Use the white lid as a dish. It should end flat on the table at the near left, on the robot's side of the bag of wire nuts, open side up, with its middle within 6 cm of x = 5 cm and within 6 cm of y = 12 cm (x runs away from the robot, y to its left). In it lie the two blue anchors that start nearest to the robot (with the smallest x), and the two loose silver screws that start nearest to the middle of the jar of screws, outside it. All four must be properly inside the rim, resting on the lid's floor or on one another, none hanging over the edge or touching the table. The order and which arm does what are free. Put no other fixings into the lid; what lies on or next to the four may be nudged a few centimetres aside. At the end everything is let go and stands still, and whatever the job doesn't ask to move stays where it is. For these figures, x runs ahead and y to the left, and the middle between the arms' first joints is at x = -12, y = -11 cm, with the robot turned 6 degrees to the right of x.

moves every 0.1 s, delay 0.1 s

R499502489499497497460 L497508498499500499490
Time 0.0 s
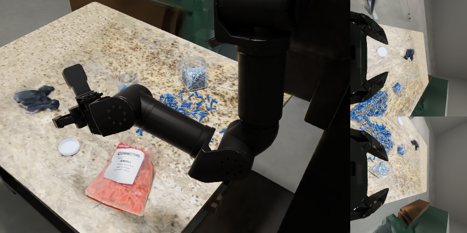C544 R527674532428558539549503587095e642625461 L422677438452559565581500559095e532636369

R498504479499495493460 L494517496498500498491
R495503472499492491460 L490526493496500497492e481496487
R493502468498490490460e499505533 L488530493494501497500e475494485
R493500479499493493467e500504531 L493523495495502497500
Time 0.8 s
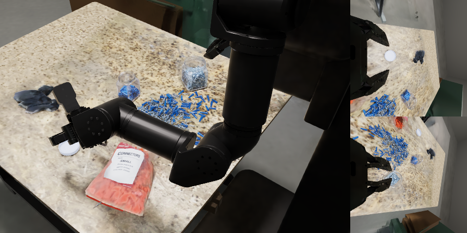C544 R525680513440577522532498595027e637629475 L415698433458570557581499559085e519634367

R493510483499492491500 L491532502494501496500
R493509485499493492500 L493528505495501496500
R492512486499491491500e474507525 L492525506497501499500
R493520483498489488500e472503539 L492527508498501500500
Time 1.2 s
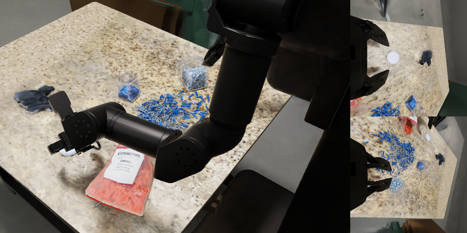C544 R524686505449585513520497598027e628631484 L411709433461576553581500558085e512633370

R492524488499489487500 L498518506
R494527496500489486500 L500504505
R495529499499490487500e464491546 L499499503
R494525503500492490500
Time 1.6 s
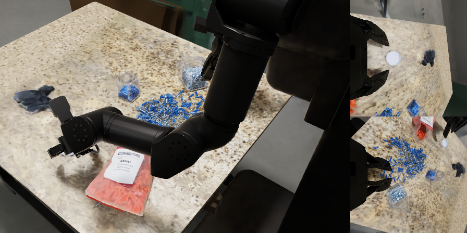C544 R523697498465594502504499600027e616631500 L411714434462577552581500558085e509632372

R494520500500494492500 Le496498495
R496512498500496495500 Le496497494
R496509498500497498500
R497511497e494493515
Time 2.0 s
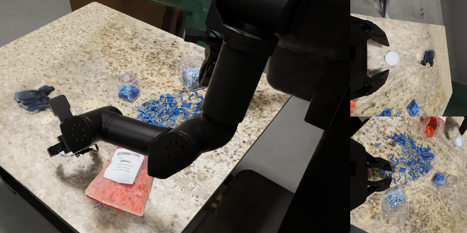C544 R521704497472596499497500600027e608629507 L411714435462576552582501558085e508632371

R499511498500499498500e495492517
R501509503
R498507502
R499507499501499499500
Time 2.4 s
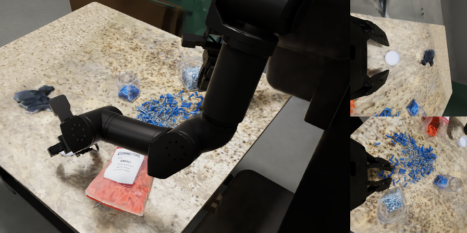C544 R521708496474597499496500600027e606626512 L411714435462576552582501558085e508632371

R500507498e495493513
R498506497e494491515
R501505505
R501502503
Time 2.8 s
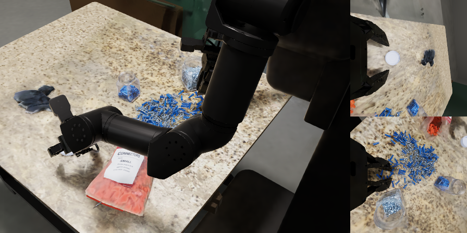C544 R520710495475597499496500600027e605625514 L411714435462576552582501558085e508631371

hold
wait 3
L496509505
L492518509
L491518513
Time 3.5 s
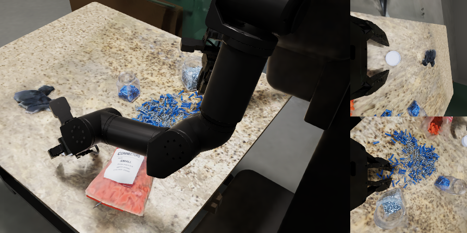C544 R520710496475597499496499600027e605625515 L409719436463577552581500558085e505631374

L491514514
L493509511
L494505508
L495502505
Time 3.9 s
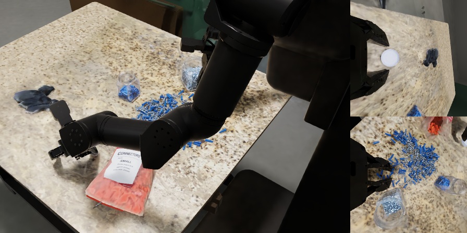C544 R520710496475597499496499600027e605625515 L408723439463577552581500558085e502630379

L497500504
L498499503501500500473
L498499503501500500473
L498498503501500500478
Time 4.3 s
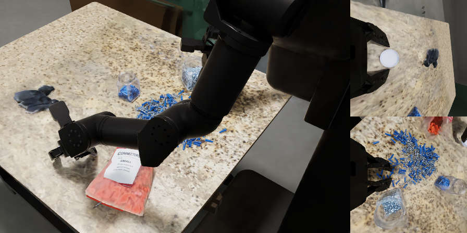C544 R520710496475597499496499600027e605625515 L407724439463577552581500558067e501629380

L498497503501500500491
L499498503500500500491
L499498502500500500491
L500486501
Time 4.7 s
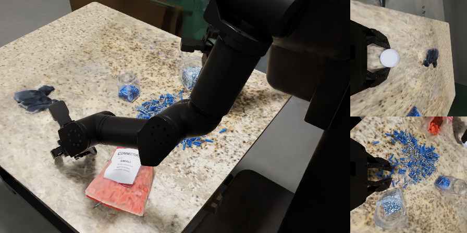C544 R520710496475597499496499600027e605625515 L407724440463577552581500558068e501630379

L501475499
L505465496e513503475
L511462493e516503471
L509478494
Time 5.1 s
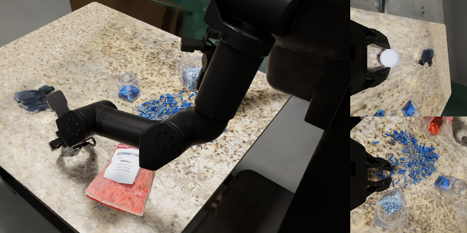C544 R520710496475597499496499600027e605625515 L410709440463577553582500558068e504630374

L504494498
L501501496
L499500497
L499500497
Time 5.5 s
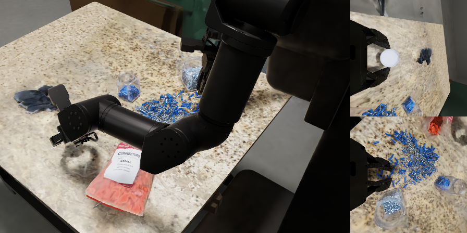C544 R520710496475597499496499600027e605625515 L410709440463577553582500558068e506631372

L499500496
L500501497
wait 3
L513494501500502500490
L526488502500504500490
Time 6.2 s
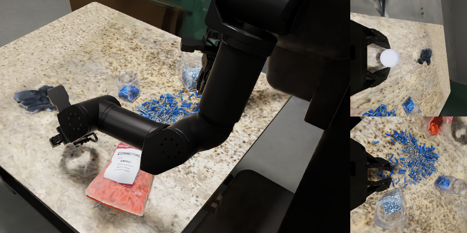C544 R520710496475597499496499600027e605625515 L414707440464577553582500557068e509631369

L534488502500505500490
L535490502500506500490
L536491502500506500490
L522495500500503500490
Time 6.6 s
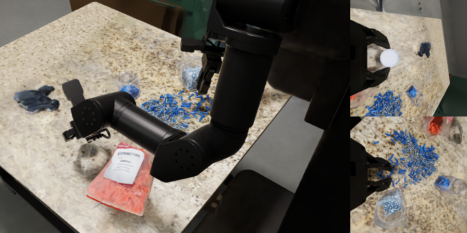C544 R520710496475597499496499600027e605625515 L426703441468577556586500550068e515632363

L523498501500504500490
L531497502500506500490
L538498502500507500490
L527500502499505500490
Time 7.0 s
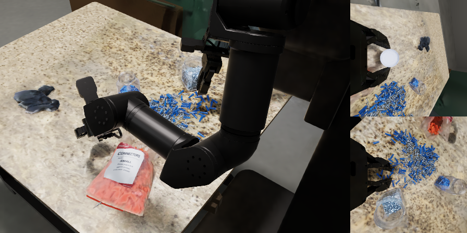C544 R520710496475597499496499600027e605625515 L436701441471576558589500545068e521632358

L528502503499505500490
L534500504500507500490
L541503504500508500490
L527503502499505500490
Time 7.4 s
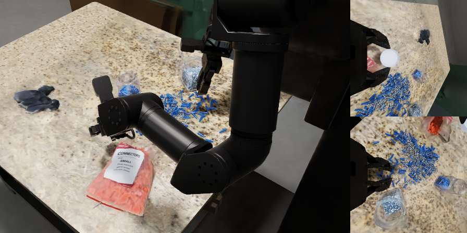C544 R520710496475597499496499600027e605625515 L448700442475576560593500538068e526630353

L528503502499506499490
L533501503500507500490
L541502503500508500490
L529503502499505500490
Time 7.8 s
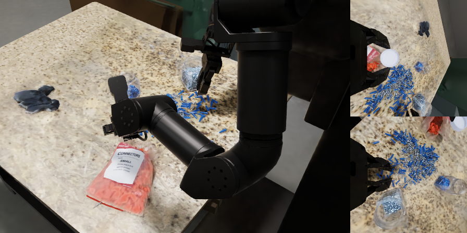C544 R520710496475597499496499600027e605625515 L460701443480576562595500530068e531628349

L527503499499506500490
L533502496500507500490
L541504494500508499490
L529504496500505499490
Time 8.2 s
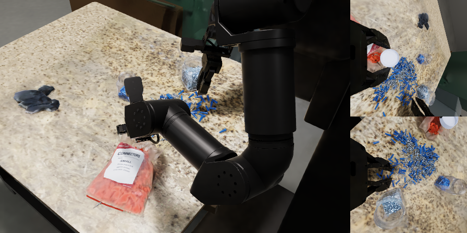C544 R520710496475597499496499600027e605625515 L471701442485576563597500522068e535625343

L526504491500505499490
L530503486500507500490
L534506480499507500490
L521504486499504500490
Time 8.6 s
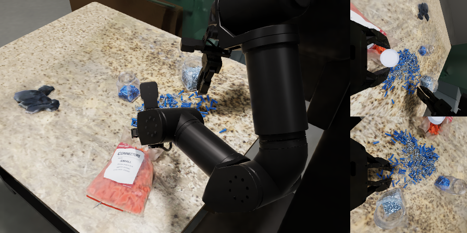C544 R520710496475597499496499600027e605625515 L483702437491576565599500514068e540620337

L519505483499504500490
L521504478500505501490
L527507471499506500490
L518506480499504500490
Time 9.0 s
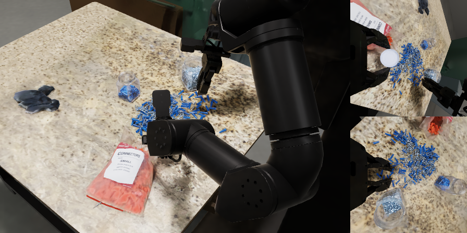C544 R520710496475597499496499600027e605625515 L491703430495576565600500507068e544614331

L516510481499503500490
L519513478499503500490
L524518472498503499490
L515511482
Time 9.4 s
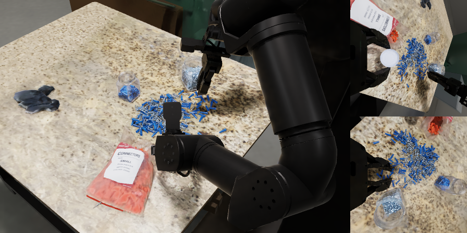C544 R520710496475597499496499600027e605625515 L499708422499576565600500503068e546609327

L512516484
L513523485
L517526483
L516523489
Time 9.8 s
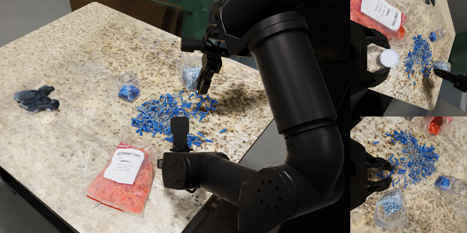C544 R520710496475597499496499600027e605625515 L503715415498577564600500503068e548608326

L512522493
L507517498
L504511502
L502506503
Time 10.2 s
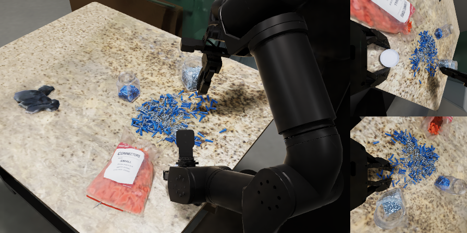C544 R520710496475597499496499600027e605625515 L505722413498577564600500503068e548609327

L503504503
L503502503501501500518
L503501503501501500518
L502501502500501500514
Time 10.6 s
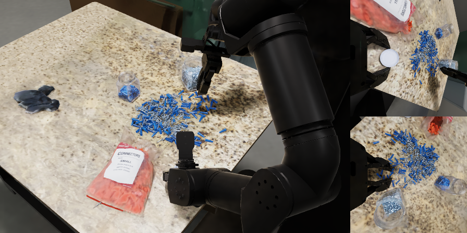C544 R520710496475597499496499600027e605625515 L505723413499577564600500502081e548610328

L502500503500501500506
L503500503e504502503
L502500502e504502503
hold
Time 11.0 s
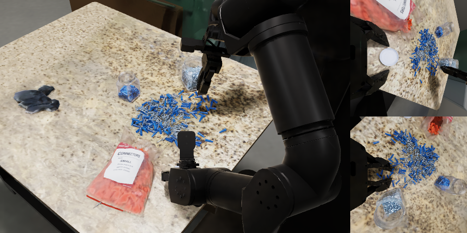C544 R520710496475597499496499600027e605625515 L507723414500577564600499502084e548610328

L498500499
L498489500
L498478501
L500469504
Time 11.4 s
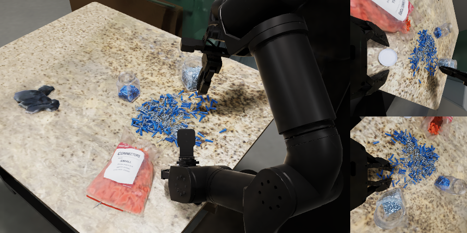C544 R520710496475597499496499600027e605625515 L506719414499576565600500501084e549609327

L502465507
L502478505
L502493500
L501501496
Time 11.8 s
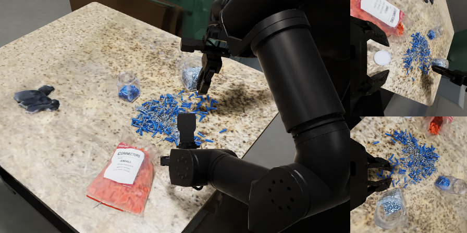C544 R520710496475597499496499600027e605625515 L506710417499576565600500501084e551605325

L500501497
L501501498
L501501498
L501501498
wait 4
L506500508498505501460
L513500517497509502460
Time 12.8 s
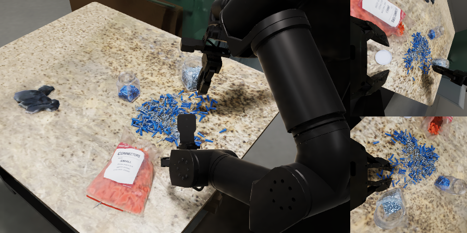C544 R520710496475597499496499600027e602623516 L507711417501579562600501498069e549606325

R495501502501492497489 L520497529497514503460
R490502504502485495489e466482523 L523497530495517503460
R484499508504482496492e460476526 L521496531496517502473
R486499513505481495500 L520496530496517502484
